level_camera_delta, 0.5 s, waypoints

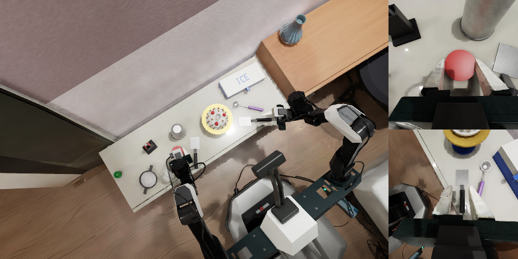R 329 1304 240, -77 64 -4, -5 0 100, 35. L -85 1403 92, -28 67 69, 93 0 37, 59. Camera 1418, 0 99 15, 100 0 0

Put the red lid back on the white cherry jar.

R500500500500500500501 L498443491500500500494
